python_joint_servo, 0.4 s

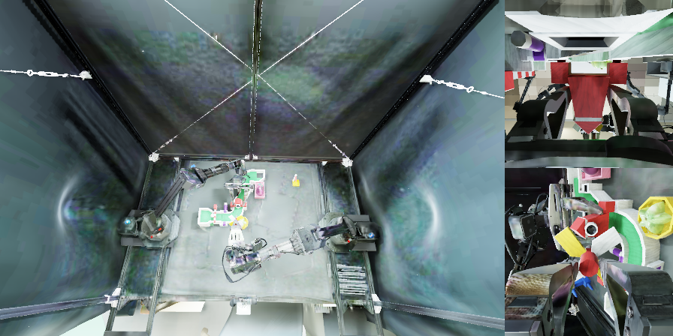R joints 19 46 -42 -56 104 -164, -2 64 172, 86 1 -51, -51 1 -86, 18. L joints 40 49 -21 -55 113 132, 131 60 85, -96 1 -26, -1 -100 0, 42. Camera -234 9 1226, 45 -1 -90, 2 -100 2
right.servo_j([0.332, 0.810, -0.726, -0.978, 1.807, -2.868])
right.gripper.move(0.018)
left.servo_j([0.691, 0.860, -0.363, -0.959, 1.971, 2.305])
left.gripper.move(0.042)

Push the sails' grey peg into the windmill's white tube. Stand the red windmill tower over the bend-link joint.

right.servo_j([0.310, 0.781, -0.635, -0.978, 1.758, -2.825])
right.gripper.move(0.000)
left.servo_j([0.693, 0.877, -0.359, -0.956, 1.972, 2.302])
left.gripper.move(0.000)
